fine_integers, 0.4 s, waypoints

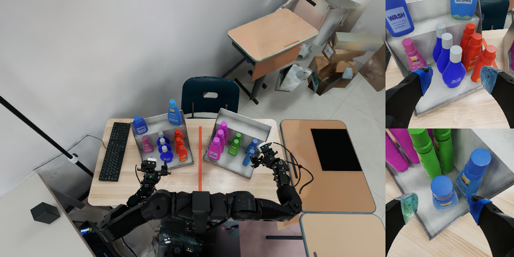R 341 -300 199, 66 39 -64, 51 -86 0, 59. L 265 220 274, 93 -9 -35, -10 -100 -1, 60. Camera -180 11 1345, 51 3 -86, 3 -100 -2
34094,-29984,19851,-25624,-7058,-12082,5941,26473,21955,27441,25383,-1341,17613,5990

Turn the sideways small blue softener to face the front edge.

35404,-29139,18400,-25563,-7109,-11944,6021,26470,21947,27425,25390,-1346,17599,6054
